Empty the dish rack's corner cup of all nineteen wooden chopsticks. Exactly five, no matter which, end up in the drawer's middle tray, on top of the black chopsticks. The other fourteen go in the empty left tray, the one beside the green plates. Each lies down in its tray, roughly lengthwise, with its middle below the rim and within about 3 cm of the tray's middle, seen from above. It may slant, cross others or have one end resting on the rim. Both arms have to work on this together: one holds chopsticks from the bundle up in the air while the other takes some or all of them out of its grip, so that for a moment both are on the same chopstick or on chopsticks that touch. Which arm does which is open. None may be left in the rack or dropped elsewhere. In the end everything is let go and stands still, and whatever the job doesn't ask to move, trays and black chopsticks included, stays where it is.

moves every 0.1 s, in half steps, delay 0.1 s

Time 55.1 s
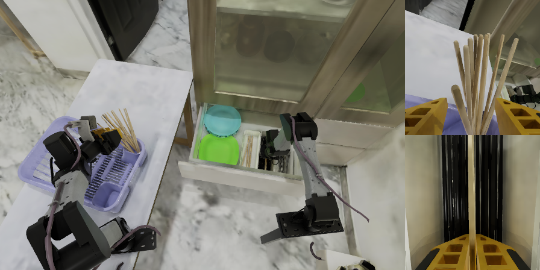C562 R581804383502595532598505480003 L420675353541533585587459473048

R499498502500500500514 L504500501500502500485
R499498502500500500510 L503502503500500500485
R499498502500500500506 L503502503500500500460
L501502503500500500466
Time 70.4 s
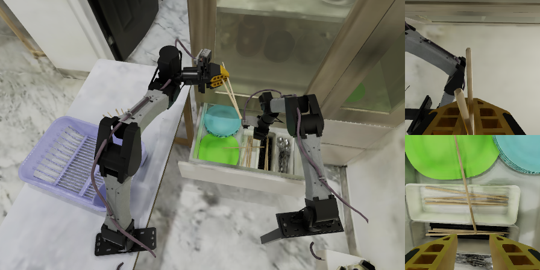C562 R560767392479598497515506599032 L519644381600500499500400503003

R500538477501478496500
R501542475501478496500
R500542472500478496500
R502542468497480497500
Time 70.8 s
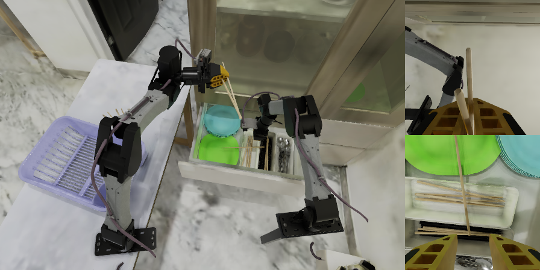C562 R560769393482598500507501600032 L519644381600500499500400503003

R502542468497480497500
R501538470497482497500
R501532470496486499500
R498526471496490500500
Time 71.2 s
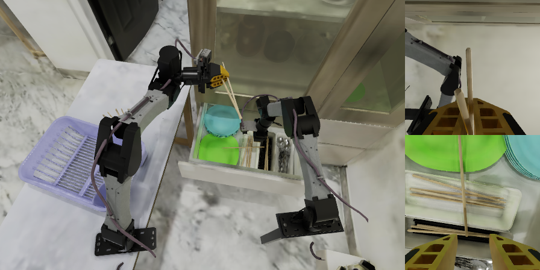C562 R561772393484599501501500600032 L519644381600500499500400503003

R499524470494492500500
R500524468493494502500
R500524468493494502500
R499522470493494502500
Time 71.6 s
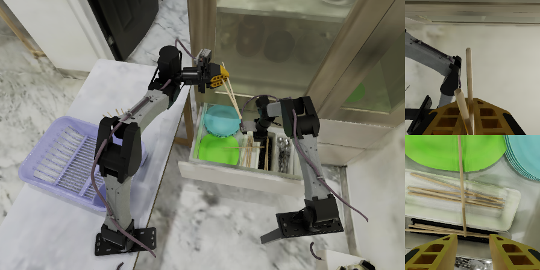C562 R561772393485599501500499600032 L519644381600500499500400503003

R499522470493494502500
R498522471493494502500
R499522470493494502500
R498522471493494502500
R498522471493494502500
R498522471493494502500
R498522471493494502500
R498522471493494502500
R499520474493494502500
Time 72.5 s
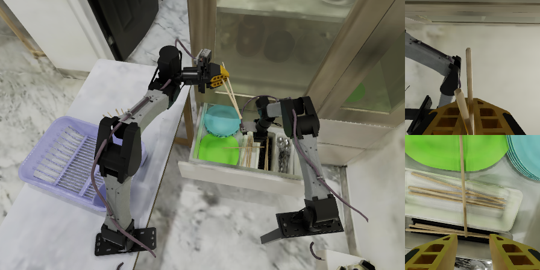C562 R561773391485599499499500600032 L519644381600500499500400503003

R498512482497496503500
R497504492
R497500497
R496496500
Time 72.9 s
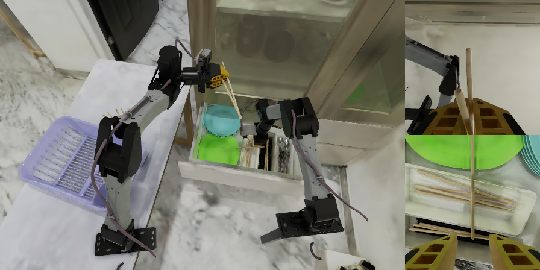C562 R561775389485599497497502600032 L519644381600500499500400503003

R496496500
R496496500
R496496500
R495496502
R495494502
R497494503
R487524501499500502494
R476552501499502502494
R475552503
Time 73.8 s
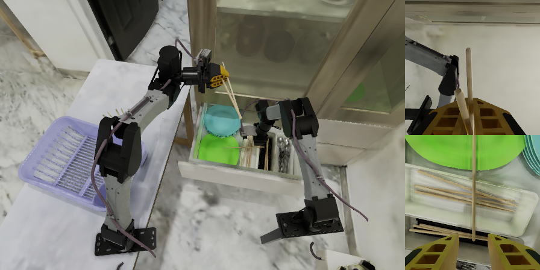C562 R560779388485599496496503600026 L519644381600500499500400503003

R476550508
R477536525507506503500
R478532534509508504500
R484520526506508502500
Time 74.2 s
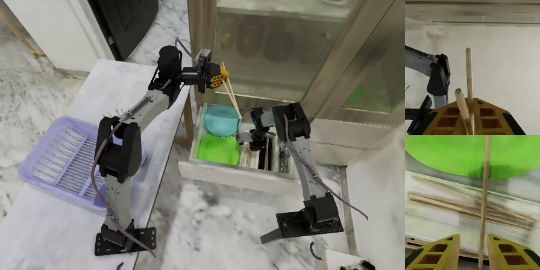C562 R557789386485599495495504600026 L519644381600500499500400503003

R488518521504506501500
R491516524506506502500
R492514527506506502500
R492510525506506502500
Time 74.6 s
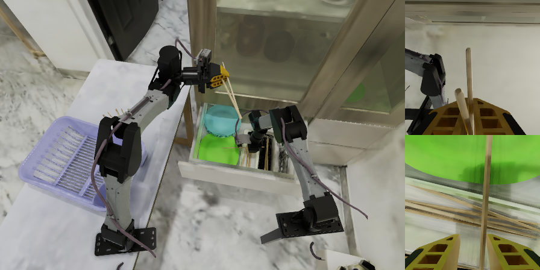C562 R556793385485599495496504600026 L519644381600500499500400503003

R492508525506506502500
R492508525506506502500
R494512521506506502500
R494512521506506502500
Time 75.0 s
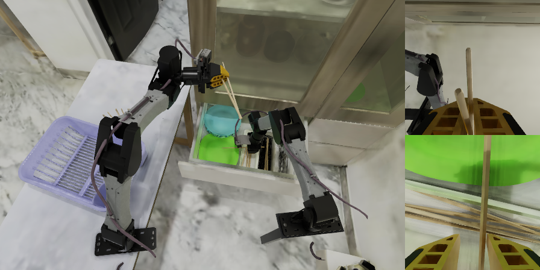C562 R556796386485599495496504600026 L519644381600500499500400503003

R493506523506506502500
R492498525506504502500
R492492527506504502500
R492490527506504502500
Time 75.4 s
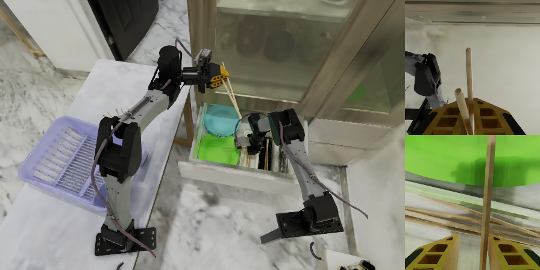C562 R556798385485599495496504600026 L519644381600500499500400503003

R492492525506504502500
R494492521503504503500
R494492521503504503500
R494492521504504501500
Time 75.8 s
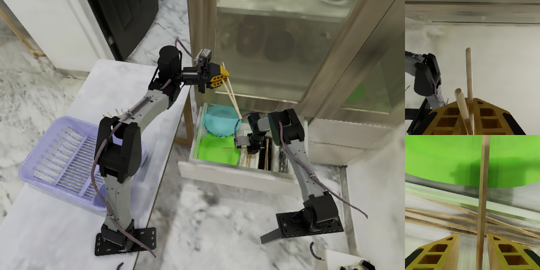C562 R556798386485599496496503600026 L519644381600500499500400503003

R494492521506504502500
R495492519504504501500
R495494518503504503500
R495494518503504503500
R495492518503504503500
R495492518503504503500
R495494518503504503500
R495492518503504503500
R495492518503504503500
R495494518503504503500
R495494518503504503500
R495492518503504503500
R495492518503504503500
R495492518503504503500
R495492518503504503500
R495492518503504503500
R495494518
R498496512
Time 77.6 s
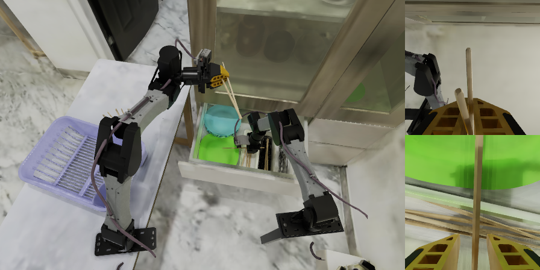C562 R555797388484599497497502600026 L519644381600500499500400503003

R500498504
hold
hold
R503500499498504499474
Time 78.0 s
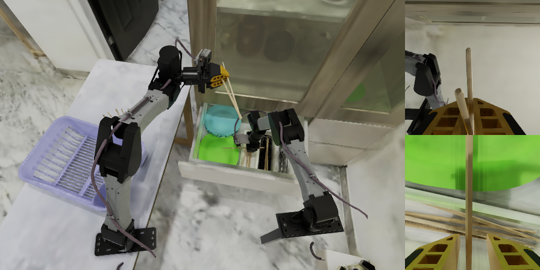C562 R555797389484599498497502600026 L519644381600500499500400503003

R503500499498504499474
R502500501500502500494
hold
hold
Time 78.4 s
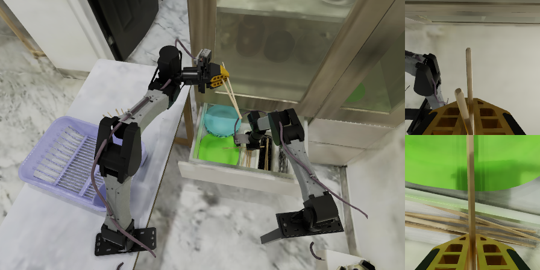C562 R555797389484599498498502600003 L519644381600500499500400503003

hold
R503478499
R503454499
R501440496500514500498
R500426506503528499498
R497430518506540500498
R495440524509548499498
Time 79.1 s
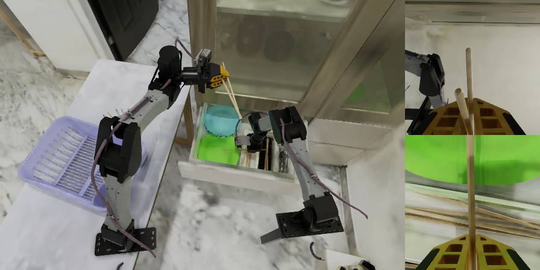C562 R556792384484599496507505600003 L519644381600500499500400503003

R497454514507554498498
R499464504503556497498
R499464502503556497498
R499460508503558497498
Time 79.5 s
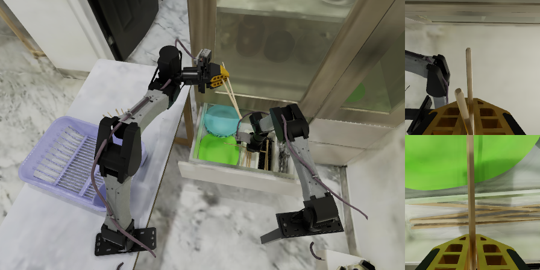C562 R556791383484599501533505594003 L519644381600500499500400503003

R500458511505558498498
R499458514508558497498
R499460513506558496498
R499464508506558496498
